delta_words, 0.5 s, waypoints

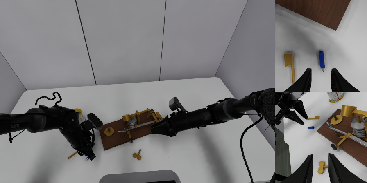R 57 509 336, -91 42 1, 25 50 83, 19. L -204 578 289, 5 100 5, 69 0 -72, 25. Camera 635, -1 69 73, 100 1 0

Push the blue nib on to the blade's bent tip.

R tipaway 0 close 1 L right 4 down 34 away 2 tipaway 1 ccw 6 open 1
